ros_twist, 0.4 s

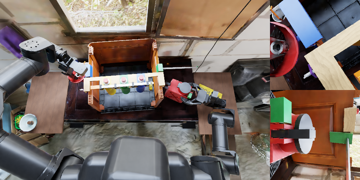R 414 -293 130, 40 90 -16, 91 -41 1, 88. L 475 339 244, -4 -2 -100, -87 50 3, 28. Camera 150 -1 1049, 28 1 -96, 0 -100 -1

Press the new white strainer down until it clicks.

right_twist: {linear: {x: 0.000, y: 0.000, z: 0.007}, angular: {x: 0.00, y: 0.00, z: 0.00}}
right_gripper: {position: 0.047}
left_twist: {linear: {x: -0.001, y: 0.001, z: -0.009}, angular: {x: -0.01, y: -0.01, z: -0.01}}
left_gripper: {position: 0.044}
